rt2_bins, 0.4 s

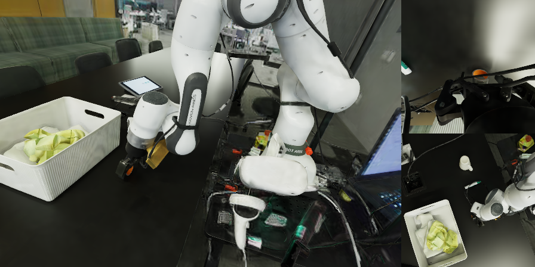R 525 177 21, 31 0 -95, 2 100 0, 88. Camera 170 660 575, 18 -83 -53, -95 -29 14

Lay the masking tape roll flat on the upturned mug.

0 128 128 129 127 129 127 116
